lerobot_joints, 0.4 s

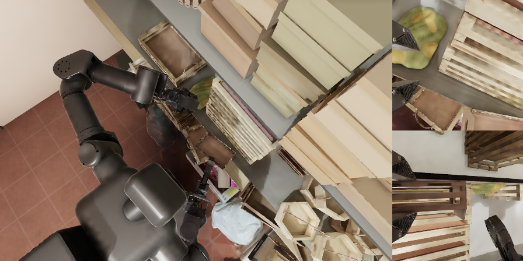R joints 21 -35 47 -123 85 23 -11, 327 5 423, 86 52 2, -2 -1 100, 49. L joints 68 100 79 -141 67 68 -9, 415 252 505, 45 -18 -87, -84 -41 -35, 46. Camera 156 -89 1531, 18 22 -96, 78 -63 0
{"right_j1.pos": 21.3, "right_j2.pos": -34.8, "right_j3.pos": 46.5, "right_j4.pos": -123.1, "right_j5.pos": 84.8, "right_j6.pos": 23.2, "right_j7.pos": -11.2, "right_grip.pos": 47, "left_j1.pos": 67.5, "left_j2.pos": 100.0, "left_j3.pos": 79.2, "left_j4.pos": -140.7, "left_j5.pos": 67.5, "left_j6.pos": 68.4, "left_j7.pos": -8.9, "left_grip.pos": 45}

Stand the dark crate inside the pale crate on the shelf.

{"right_j1.pos": 21.3, "right_j2.pos": -34.8, "right_j3.pos": 46.5, "right_j4.pos": -123.1, "right_j5.pos": 84.8, "right_j6.pos": 23.2, "right_j7.pos": -11.2, "right_grip.pos": 6, "left_j1.pos": 58.2, "left_j2.pos": 103.5, "left_j3.pos": 70.0, "left_j4.pos": -147.6, "left_j5.pos": 56.7, "left_j6.pos": 72.0, "left_j7.pos": -17.5, "left_grip.pos": 45}
